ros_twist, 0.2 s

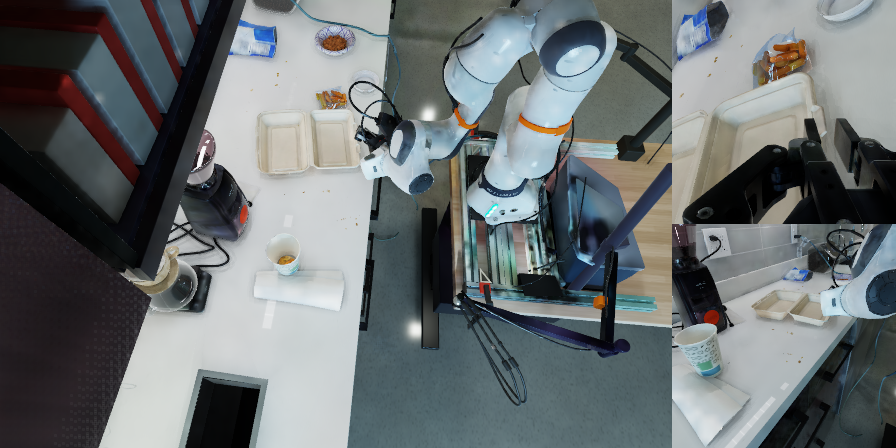R 415 -125 59, 46 -79 -41, -81 -17 -56, 20. Camera 407 732 1114, 5 -45 -89, -100 -9 -1

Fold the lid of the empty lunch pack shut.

twist: {linear: {x: 0.020, y: 0.016, z: -0.032}, angular: {x: -0.01, y: 0.01, z: -0.04}}
gripper: {position: 0.020}
